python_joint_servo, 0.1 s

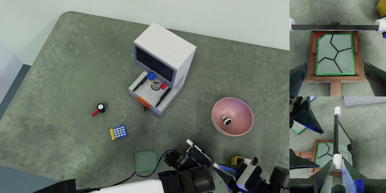R joints -6 76 33 -16 -50 -50, 282 -200 89, 37 72 -58, 86 -50 -7, 12. L joints -64 120 84 -25 -18 -28, 272 -124 51, 46 -28 -84, -51 -86 1, 82. Camera 159 7 787, 40 10 -91, 24 -97 -1
right.servo_j([-0.099, 1.334, 0.573, -0.274, -0.871, -0.868])
right.gripper.move(0.012)
left.servo_j([-1.118, 2.086, 1.470, -0.434, -0.319, -0.488])
left.gripper.move(0.082)

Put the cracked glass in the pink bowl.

right.servo_j([-0.100, 1.334, 0.574, -0.275, -0.872, -0.868])
right.gripper.move(0.006)
left.servo_j([-1.120, 2.091, 1.462, -0.459, -0.327, -0.488])
